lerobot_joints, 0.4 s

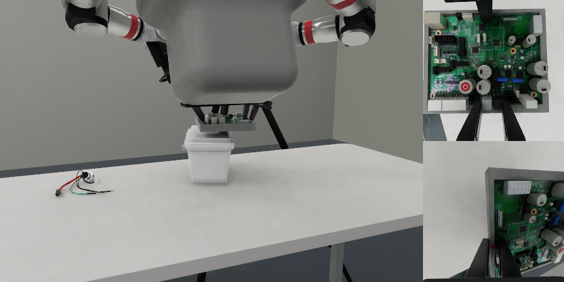R joints -32 -65 30 -107 110 -70 -37, 318 -251 190, 7 24 -97, 27 93 25, 13. L joints -88 24 -75 -70 -91 -58 -45, 351 -104 197, -15 -50 -86, -96 28 0, 28. Camera -839 360 382, 90 -38 -20, -39 -92 0
{"right_j1.pos": -31.7, "right_j2.pos": -65.1, "right_j3.pos": 30.3, "right_j4.pos": -107.0, "right_j5.pos": 109.5, "right_j6.pos": -69.6, "right_j7.pos": -37.2, "right_grip.pos": 15, "left_j1.pos": -87.5, "left_j2.pos": 24.4, "left_j3.pos": -74.7, "left_j4.pos": -69.9, "left_j5.pos": -91.0, "left_j6.pos": -57.5, "left_j7.pos": -45.0, "left_grip.pos": 32}

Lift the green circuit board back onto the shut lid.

{"right_j1.pos": -35.1, "right_j2.pos": -62.4, "right_j3.pos": 31.0, "right_j4.pos": -103.5, "right_j5.pos": 110.5, "right_j6.pos": -70.9, "right_j7.pos": -35.2, "right_grip.pos": 0, "left_j1.pos": -88.6, "left_j2.pos": 21.4, "left_j3.pos": -72.7, "left_j4.pos": -59.8, "left_j5.pos": -87.4, "left_j6.pos": -60.4, "left_j7.pos": -34.7, "left_grip.pos": 0}
